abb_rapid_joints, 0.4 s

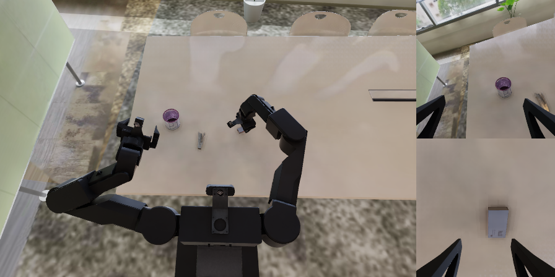R joints -87 17 94 -48 -45 82 44, 554 -141 60, 1 -1 -100, 91 42 0, 58. L joints 102 -75 -59 142 68 44 -80, 340 295 422, 95 -2 -32, -12 -94 -32, 100. Camera -128 15 1173, 48 3 -88, 2 -100 -2
T_ROB_R: MoveAbsJ [-87.1,17.0,94.5,-47.7,-45.5,81.6,44.0], vmax, fine, tool0;
T_ROB_R: g_MoveTo 57.8;
T_ROB_L: MoveAbsJ [101.7,-75.4,-59.0,141.9,67.6,43.8,-80.4], vmax, fine, tool0;
T_ROB_L: g_MoveTo 99.5;

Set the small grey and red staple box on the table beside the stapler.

T_ROB_R: MoveAbsJ [-87.1,14.8,95.4,-44.5,-36.0,82.2,33.8], vmax, fine, tool0;
T_ROB_L: g_MoveTo 99.3;
